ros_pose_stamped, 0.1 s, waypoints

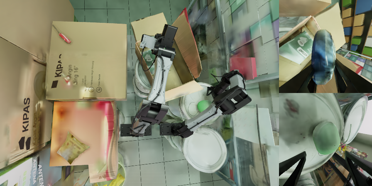R 209 -436 955, -57 6 -82, -82 7 57, 98. L 521 25 1187, 64 -2 -77, 76 -16 63, 37. Camera 148 187 1840, 12 -9 -99, 0 -100 9
right_pose: {position: {x: 0.2089, y: -0.4364, z: 0.9548}, orientation: {x: 0.643, y: -0.704, z: -0.226, w: 0.199}}
right_gripper: {position: 0.0982}
left_pose: {position: {x: 0.5213, y: 0.0248, z: 1.1866}, orientation: {x: 0.719, y: 0.606, z: 0.252, w: 0.229}}
left_gripper: {position: 0.0369}

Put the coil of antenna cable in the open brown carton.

right_pose: {position: {x: 0.2088, y: -0.4359, z: 0.9552}, orientation: {x: 0.645, y: -0.702, z: -0.227, w: 0.198}}
left_pose: {position: {x: 0.5214, y: -0.0100, z: 1.1420}, orientation: {x: 0.706, y: 0.623, z: 0.290, w: 0.173}}
left_gripper: {position: 0.0298}
